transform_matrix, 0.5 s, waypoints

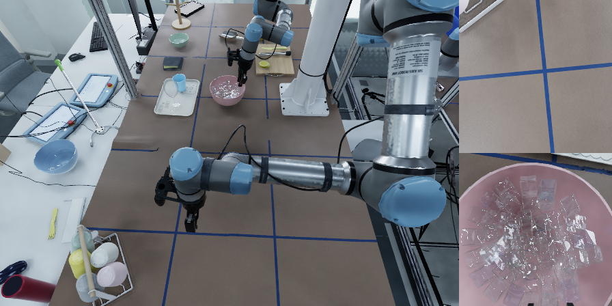R 362 -12 110, 19 -4 -98, 13 -99 7, 35. L 494 806 232, 3 1 -100, -8 -100 -1, 88. Camera 366 1113 1017, 3 -58 -82, -100 -4 -1
right matrix: 0.974 0.125 0.188 0.362 0.135 -0.990 -0.042 -0.012 0.180 0.066 -0.981 0.110; gripper: 0.035
left matrix: 0.996 -0.081 0.029 0.494 -0.081 -0.997 0.009 0.806 0.028 -0.012 -1.000 0.232; gripper: 0.088

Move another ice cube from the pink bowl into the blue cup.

right matrix: 0.974 0.125 0.188 0.368 0.136 -0.990 -0.042 -0.013 0.181 0.066 -0.981 0.089; gripper: 0.036
